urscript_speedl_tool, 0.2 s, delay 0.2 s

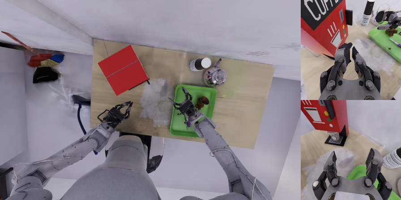R 145 743 -95, -62 26 74, 77 1 64, 90. L -100 688 -144, 65 34 68, 72 0 -69, 0. Camera 912, 1 98 -18, 100 -1 0

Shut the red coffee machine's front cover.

halt
